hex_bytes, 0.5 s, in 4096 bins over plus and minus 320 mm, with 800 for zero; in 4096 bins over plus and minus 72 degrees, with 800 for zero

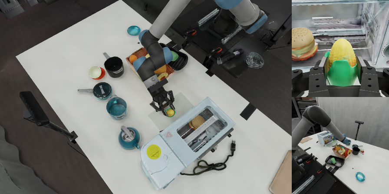R 119 885 369, 52 45 -72, -81 1 -58, 36. Camera 1018, 0 89 45, 100 0 0

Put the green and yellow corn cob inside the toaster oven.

8738009F8800800800FDA
